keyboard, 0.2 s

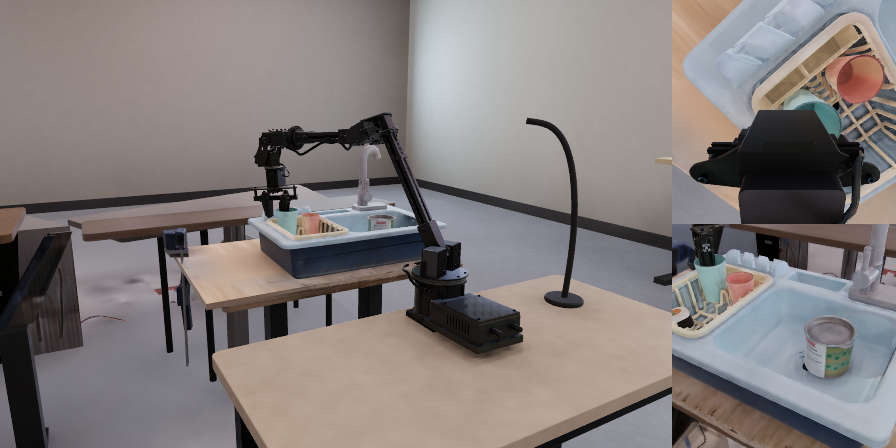R -135 238 1115, 7 100 -3, 97 -8 -23, 23. Camera 326, 0 23 97, 100 0 0

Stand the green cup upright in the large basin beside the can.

> f1 x4
